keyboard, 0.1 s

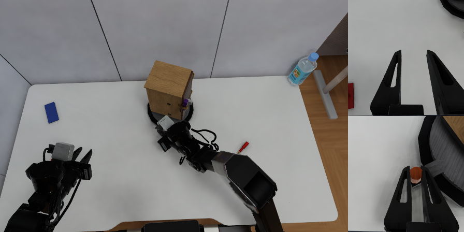R -55 843 334, -58 55 60, 72 0 69, 15. L -280 699 205, 17 53 83, 98 0 -20, 32. Camera 879, -1 91 42, 100 1 0

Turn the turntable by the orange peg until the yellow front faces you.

R> d11 s1 e1 x15
